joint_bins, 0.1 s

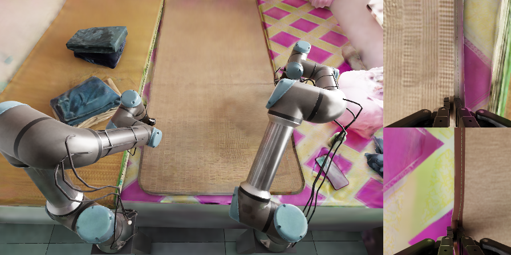R joints 65 -39 62 -113 -90 -23, 772 -537 30, 0 0 -100, 2 100 0, 9. L joints 63 -77 127 -150 -86 -25, 506 246 53, 18 0 -98, 2 100 0, 9. Camera -141 -6 1053, 54 1 -84, -1 -100 -1

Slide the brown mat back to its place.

128 129 127 128 128 128 1 128 129 128 127 128 128 0
